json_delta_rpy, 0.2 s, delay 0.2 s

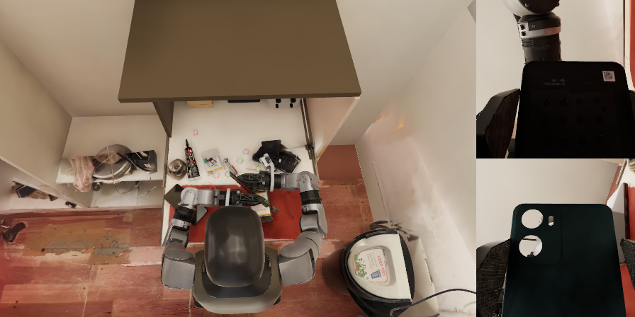R 278 -20 134, 8 100 0, 19 -2 -98, 74. L 205 -82 120, -9 -100 -2, 19 1 -98, 74. Camera -47 6 990, 42 -2 -90, -4 -100 1

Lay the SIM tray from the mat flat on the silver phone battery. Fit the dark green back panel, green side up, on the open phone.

{"right": {"position": {"x": -0.1, "y": -0.1, "z": -0.2}, "rotation": {"roll": 0.0, "pitch": 0.0, "yaw": -0.1}, "grip": 0.75}, "left": {"position": {"x": -0.3, "y": -0.2, "z": 0.1}, "rotation": {"roll": 0.1, "pitch": -0.1, "yaw": 0.1}, "grip": 1.00}}
